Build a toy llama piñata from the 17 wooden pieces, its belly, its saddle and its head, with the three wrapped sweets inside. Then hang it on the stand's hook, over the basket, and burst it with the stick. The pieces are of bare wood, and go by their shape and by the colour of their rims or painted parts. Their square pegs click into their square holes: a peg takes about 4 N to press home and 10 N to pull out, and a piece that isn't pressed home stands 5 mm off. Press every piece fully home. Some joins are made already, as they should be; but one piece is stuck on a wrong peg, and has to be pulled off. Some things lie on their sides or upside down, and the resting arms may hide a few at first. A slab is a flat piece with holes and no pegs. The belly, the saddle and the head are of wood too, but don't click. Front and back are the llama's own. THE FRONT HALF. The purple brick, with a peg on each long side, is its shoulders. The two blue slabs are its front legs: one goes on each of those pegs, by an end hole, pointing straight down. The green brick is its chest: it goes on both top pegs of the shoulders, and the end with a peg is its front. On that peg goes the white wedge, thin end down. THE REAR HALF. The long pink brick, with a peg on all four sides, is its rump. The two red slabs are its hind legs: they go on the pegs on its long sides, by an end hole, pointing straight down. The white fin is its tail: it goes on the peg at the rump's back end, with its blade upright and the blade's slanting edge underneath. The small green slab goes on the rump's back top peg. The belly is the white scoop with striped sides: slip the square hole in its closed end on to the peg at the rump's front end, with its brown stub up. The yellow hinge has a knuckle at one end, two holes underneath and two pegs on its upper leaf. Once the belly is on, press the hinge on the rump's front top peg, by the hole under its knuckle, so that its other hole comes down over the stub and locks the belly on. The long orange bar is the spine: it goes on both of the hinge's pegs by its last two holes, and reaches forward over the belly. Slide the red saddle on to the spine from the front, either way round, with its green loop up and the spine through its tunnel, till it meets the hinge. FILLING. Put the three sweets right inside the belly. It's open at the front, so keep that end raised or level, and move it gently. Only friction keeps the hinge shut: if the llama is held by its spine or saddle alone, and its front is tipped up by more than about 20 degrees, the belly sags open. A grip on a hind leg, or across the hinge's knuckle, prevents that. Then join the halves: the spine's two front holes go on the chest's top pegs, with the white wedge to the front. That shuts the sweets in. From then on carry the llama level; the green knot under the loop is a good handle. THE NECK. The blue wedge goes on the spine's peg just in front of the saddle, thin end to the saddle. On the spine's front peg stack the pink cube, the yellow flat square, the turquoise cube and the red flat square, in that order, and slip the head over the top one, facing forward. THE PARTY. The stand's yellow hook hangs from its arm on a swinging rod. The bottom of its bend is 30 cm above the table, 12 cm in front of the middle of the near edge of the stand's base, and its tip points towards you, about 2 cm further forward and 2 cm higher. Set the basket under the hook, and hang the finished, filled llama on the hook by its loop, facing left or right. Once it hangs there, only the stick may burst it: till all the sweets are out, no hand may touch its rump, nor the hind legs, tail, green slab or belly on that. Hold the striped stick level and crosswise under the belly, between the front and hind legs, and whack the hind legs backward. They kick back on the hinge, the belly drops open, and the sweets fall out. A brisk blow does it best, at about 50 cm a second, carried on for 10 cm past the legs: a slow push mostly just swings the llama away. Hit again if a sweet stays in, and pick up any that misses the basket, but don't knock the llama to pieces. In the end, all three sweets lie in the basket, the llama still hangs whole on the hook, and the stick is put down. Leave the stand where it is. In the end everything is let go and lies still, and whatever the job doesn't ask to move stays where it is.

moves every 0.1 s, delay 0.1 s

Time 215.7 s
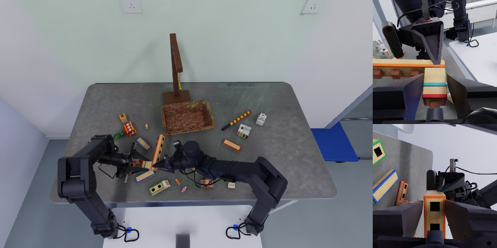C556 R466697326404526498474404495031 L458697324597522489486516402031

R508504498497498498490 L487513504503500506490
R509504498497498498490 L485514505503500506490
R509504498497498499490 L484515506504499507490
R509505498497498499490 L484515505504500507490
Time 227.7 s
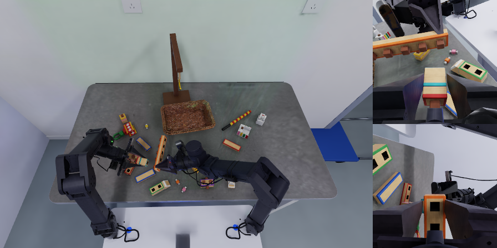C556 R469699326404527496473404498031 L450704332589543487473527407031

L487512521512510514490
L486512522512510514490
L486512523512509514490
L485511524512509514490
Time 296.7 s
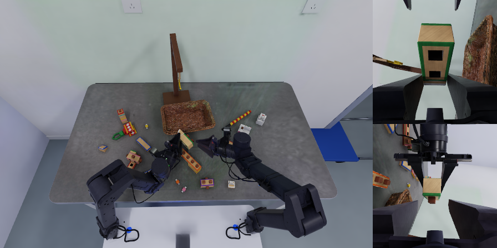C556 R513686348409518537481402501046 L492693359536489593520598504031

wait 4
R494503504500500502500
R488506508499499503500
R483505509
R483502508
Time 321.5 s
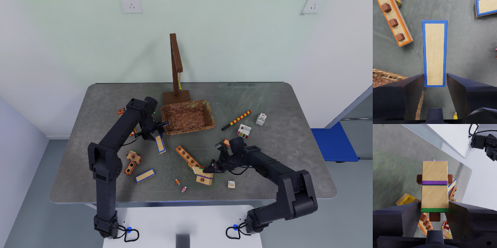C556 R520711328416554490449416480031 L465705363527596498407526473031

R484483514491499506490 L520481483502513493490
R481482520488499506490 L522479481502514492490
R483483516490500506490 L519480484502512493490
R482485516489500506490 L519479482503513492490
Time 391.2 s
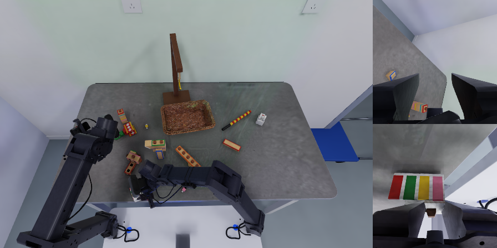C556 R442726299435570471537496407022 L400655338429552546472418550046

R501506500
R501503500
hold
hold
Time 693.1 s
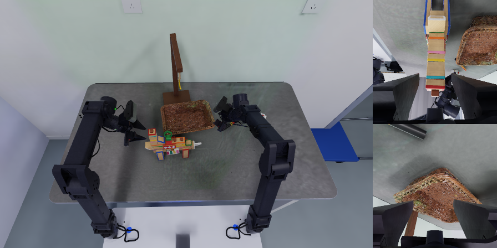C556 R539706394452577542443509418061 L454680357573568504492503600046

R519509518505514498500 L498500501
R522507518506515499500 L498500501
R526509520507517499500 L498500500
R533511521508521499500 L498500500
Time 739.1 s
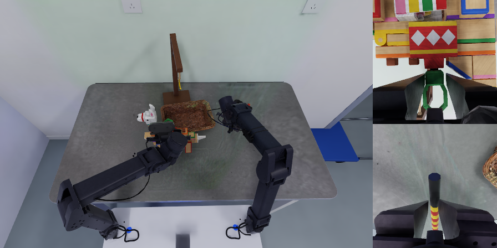C556 R560702382529588538422499562014 L479670358497539592400499497028

R487496476500487501490 L504482504499499501490
R487496476501486501490 L506488509
R487499470500484501490 L509492515499498503490
R489499475500487501490 L509494513
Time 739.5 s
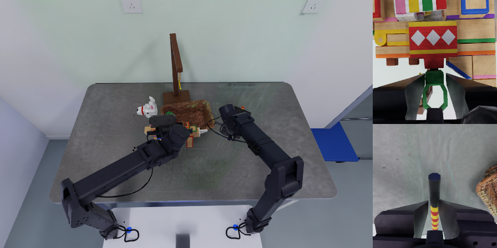C556 R556700370522588543412499547014 L481662361495538592400500495028

R489501475501486501490 L511497517500498501490
R489505470501484501490 L513500523500497502490
R490503475501487501490 L512502521
R490505475502486501490 L512504521500498502490
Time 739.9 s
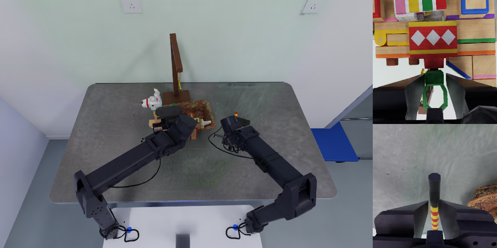C556 R553700359515587547405500531014 L486659368492537592400500491028

R491508470502485501490 L513503524501498501490
R491507475501487501490 L511504521
R493503490501492502490 L510505522500498501490
R495501499501497502490 L511504522501497501490
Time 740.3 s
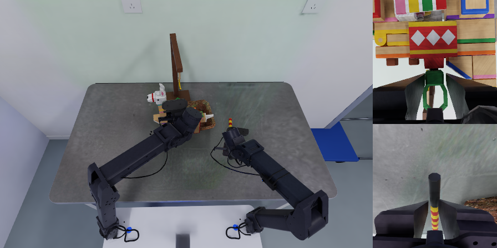C556 R552702349508586550401500516014 L490660377489536593401500488028

R496500501 L510506521
R497500501 L506507513
R497500500 L504505511499500501490
R497500500 L503504511
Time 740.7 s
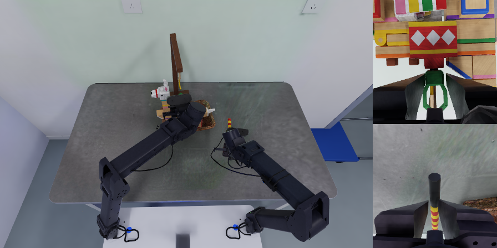C556 R551702349507586550401500515014 L492660384486534593401500485028

R497501500 L503505512
R497501501 L503507510499501501490
R497501501 L505507509
R497500501 L506506508
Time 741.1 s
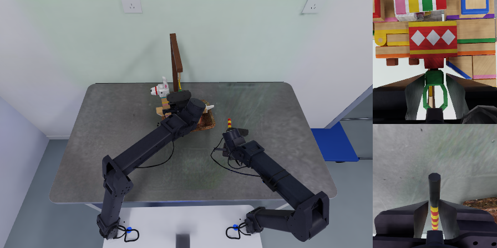C556 R551703349507586550401500515014 L491661387484534593401500483028

R497500500 L506505509
R497500500 L505504509
R497500500 L505505506
R497500500 L506506502
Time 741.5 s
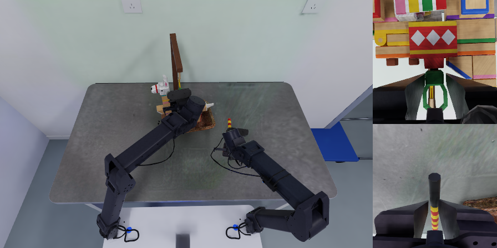C556 R551702349507586550401500515014 L491661390483533593402500482028

R497500500 L506505501
R497500500 L507505501
R497501500 L507506500
R498501500 L506506500
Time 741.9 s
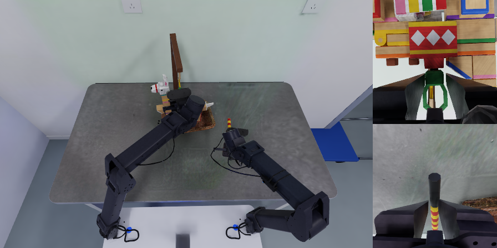C556 R551702349507586550401499514014 L491660391483533593402500482028

L506506500
L506506500
L506506500
L506506500
L506506500
L505506500
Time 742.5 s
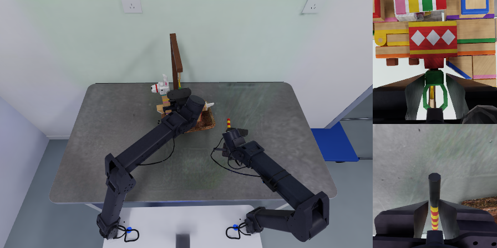C556 R551703349506586550401499514014 L492661391484534593401500483028

L503504500
L501503500
L501502500
L501502500
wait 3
L499506509
L498510518
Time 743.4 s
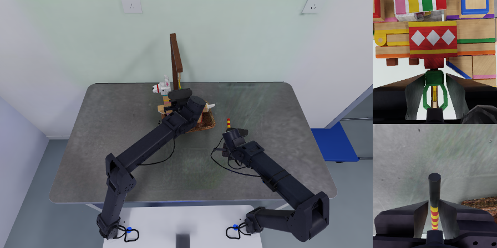C556 R550703349506586550401499514014 L493662391486535593401500485028

L498508519
L497501514
L499496512
L500495513
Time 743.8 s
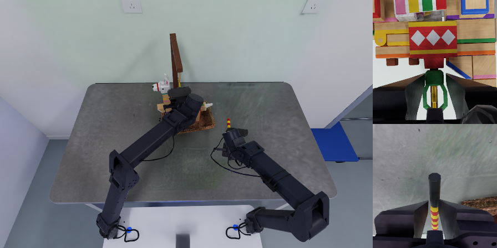C556 R550703349506586550401499514014 L492665397485535592401498484028

L499500514
L497503514
L498504513
L498504512
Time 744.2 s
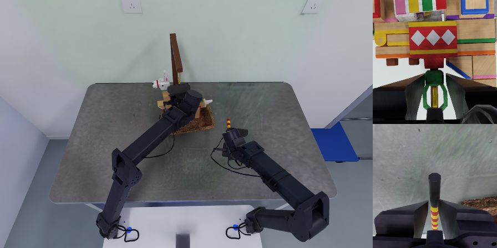C556 R550703349506586550401499514014 L491666402485535592401499484028

L499506510
L500507509
L501503506
L501504503
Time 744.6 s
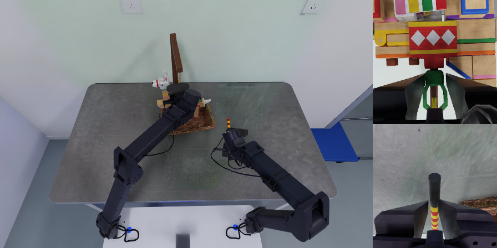C556 R550703349506586550401499514014 L490669405485535592401499484028

L501506502
L500506502
L500503502
L500505501
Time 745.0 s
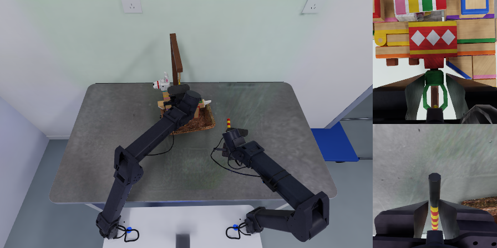C556 R550703349506586550401499514014 L491671406485535592401499485028

L499507500
L499506500
L498506500
L498506500
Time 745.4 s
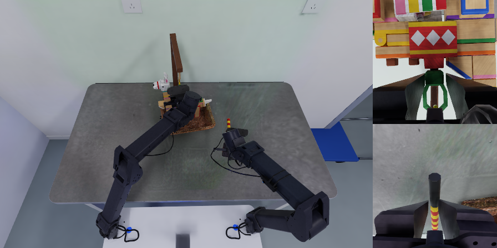C556 R550703349506586550401499514014 L491671406486533593401501484028

L498506500
L498506500
L498506500
L498506500
L499506500
L499505500
L500505500
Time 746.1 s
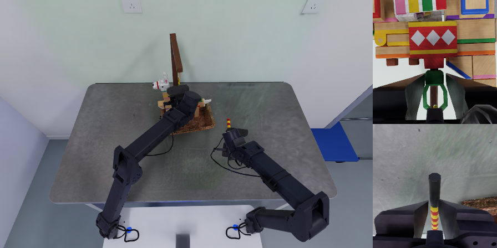C556 R550703349506586550401499514014 L490671406485533593401501484028

L500505499
L500505499
L500505500
L501505500
L501505500
L501507500
L501509500
L501511500
L501512499
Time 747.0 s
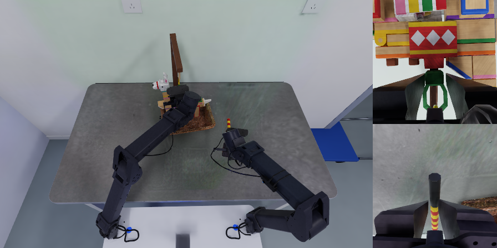C556 R550703349506586550401499514014 L490671406486533593401502484028

L501512499
L501513499497500502490
L501513499497500502490
L500512499497500502490
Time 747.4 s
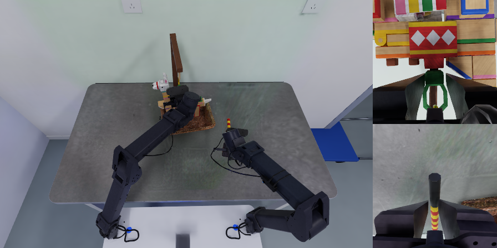C556 R550703349506586550401499514014 L490671406486532594401502484028

L501512499497500502490
L502513499497501502490
L501513499497501502490
L501513499497501502490
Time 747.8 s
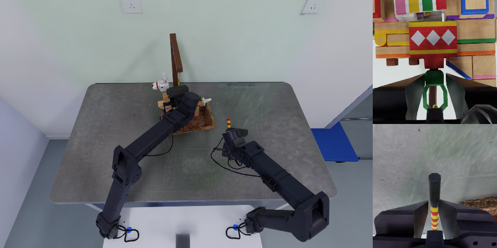C556 R550703349506586550401499514014 L490671406485531594401503484028

L501513499496501502490
L502513499496501503490
L501513499496501503490
L501513499496501502490
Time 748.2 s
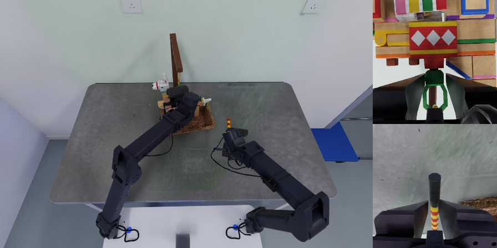C556 R550703349506586550401499514014 L490671406485531594401503484028

L502513499496501502490
L502513499496501502490
L502512499496501502490
L502513499497501502490
L502513500497501502490
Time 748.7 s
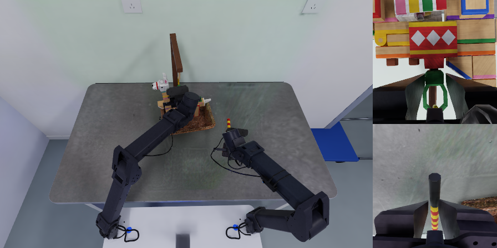C556 R550703349506586550401499514014 L490671406485532594401502484028

L502512500497501502490
L502512499496501502490
L502513499496501502490
L502513499497501502490
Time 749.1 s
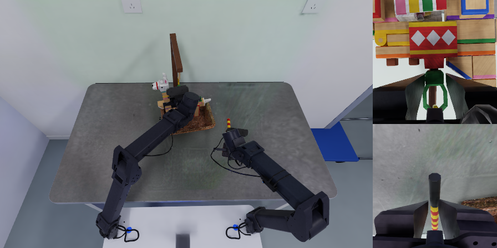C556 R550703349506586550401499514014 L490671406485532594401502483028

L502513500497501502490
L502512500497501502490
L502512499496501502490
L502513499496501502490
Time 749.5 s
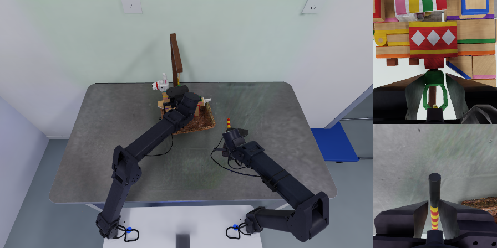C556 R550703349506586550401499514014 L490671406485531594401502483028

L502513499496501502490
L503512500497501502490
L502512500497501502490
L502510500497501502490
L503507500497501502490
L502507500497501502514
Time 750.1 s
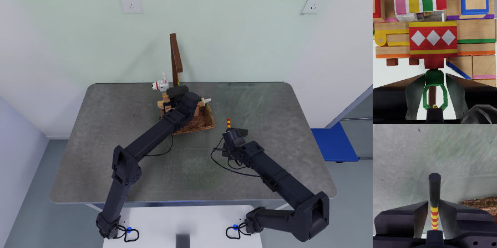C556 R550703349506586550401499514014 L490671406485532594401502483028

L502506500497501501511
L504502488497501501508
L506500475497501501500
R492499502500498500490 L498493470497499501500
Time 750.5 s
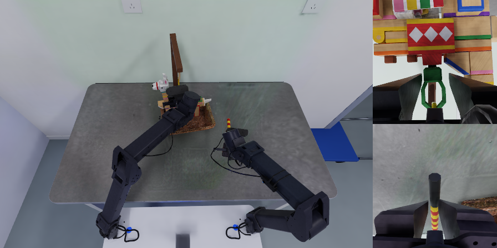C556 R550703349506586550401499514014 L490670404484533593401501483038

R483499504500497500490 L490485472498498501500
R481499505500497500490 L484487477498497501500
R477499505500496500490 L479489482497497501500
R473498505501496500490 L477490484497497502500
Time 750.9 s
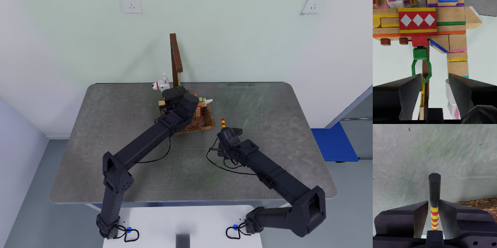C556 R544703350503587550400498509014 L486662394482532593402502480038

R470499505501495500490 L474489486497496502500
R470499504501496500490 L472489488497495502500
R468499503501496500490 L470491488496496501500
R468500502501496500490 L470492488496496501500
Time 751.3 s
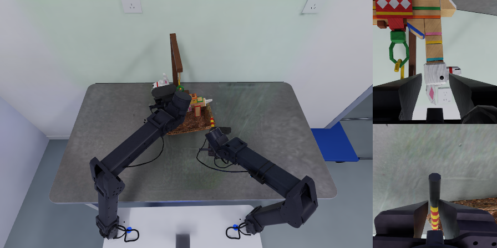C556 R532703350499587550400498502014 L475654389476532592403502474038

R468501500500496499490 L469493489497495501500
R468501498501496499490 L468495490497495502500
R469502497501496499490 L468497492497494502500
R469503496501496500490 L466501497497493502500
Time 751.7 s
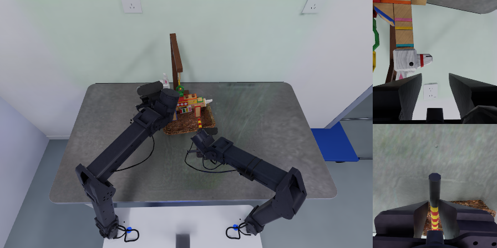C556 R518704349496587550400498494014 L463647385469532590406502467038

R469503495501496500490 L465506501497493501500
R469502494501496500490 L465509503496493501500
R482501498 L469515508497493501500
R494500501 L472521514497494500500
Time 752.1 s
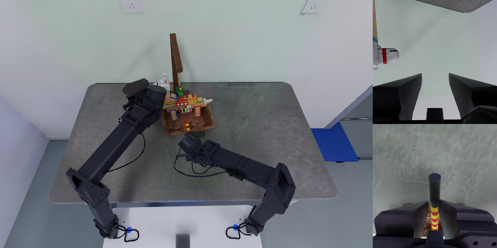C556 R506705346492586550401498487014 L448647386459532585410501456038

R501499503 L476522516497494500500
R502499502 L487517512498497500500
R502500502 L491517510497499500500
R502500502 L491516509497499500500
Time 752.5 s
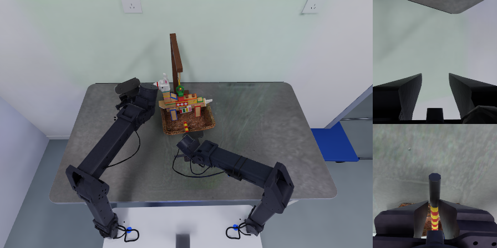C556 R505705346492586550401498487014 L439651390451532581414501448038

R502500502 L490516509497499500500
R502500502 L494516508497500500500
R502500502 L496514507497500500500
R502500502 L498514506497500500500
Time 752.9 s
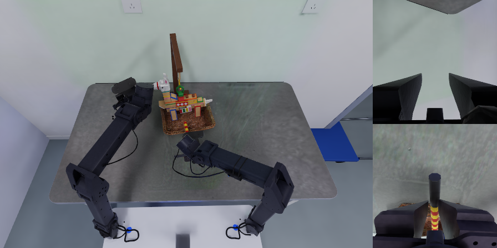C556 R506705346492586550401498487014 L434653392448532579417502445038

L498514505497501500500
L498513505497501500500
L498512505497501500500
L499512505497501500500
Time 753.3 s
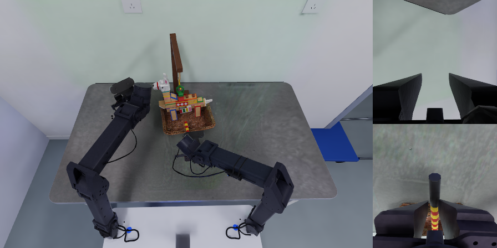C556 R506705347492586550401498488014 L431655394447532578418502443038

L501512504497501500500
L503511502496502500500
L504510501496502500500
L504510501496502500500
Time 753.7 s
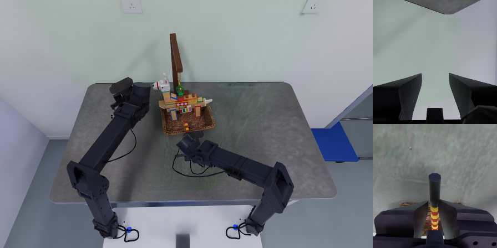C556 R506705347492586550401498488014 L430655394446532578418502443038

L504509501497502500500
L504509502497502500500
L504509502497502500500
L504509501497502500500
L504509501497502500500
L504510501497502500500
L504509501497502500500
L504509501497502500500
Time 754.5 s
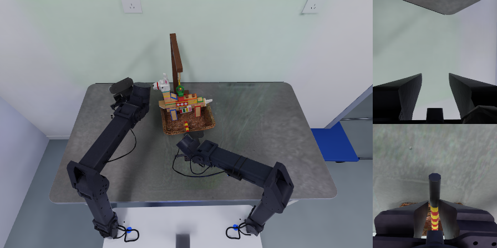C556 R506705347493586550401499488014 L430656394446532578418502443038

L504508501497502500500
L504508501497502500500
L504508501497502500500
L504508501497502500500
L504508501497502500500
L504507501497501500500
L503506501
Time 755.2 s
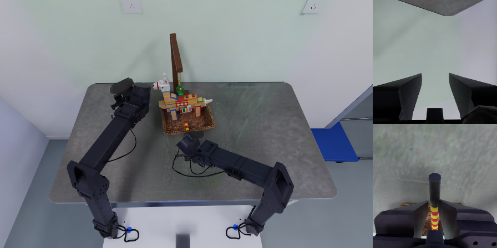C556 R506705347493586550401499488014 L430657395447533578418501443038

L502503500
hold
hold
R494499513500502500490
R488499526500504500490
